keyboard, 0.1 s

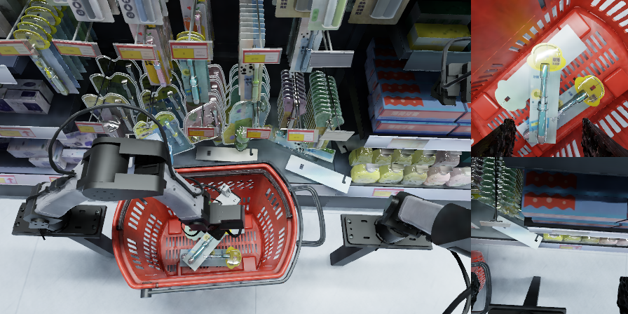R 428 486 381, 2 88 48, 100 -2 -1, 94. L -41 954 261, 14 96 23, 80 3 -60, 49. Camera 1222, 1 90 44, 100 -2 0

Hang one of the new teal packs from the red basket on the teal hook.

L> a3 f8 k1
